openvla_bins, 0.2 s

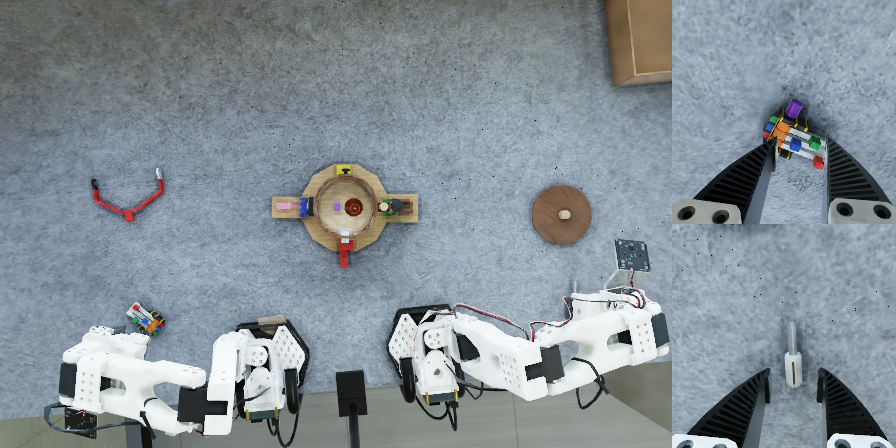R 343 112 665, 1 0 100, 100 7 -1, 23. L -281 151 651, -3 -3 100, -97 -26 -3, 24. Camera 696, -1 -1 -100

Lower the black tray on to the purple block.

128 128 128 128 128 128 51 132 125 127 129 132 64 98
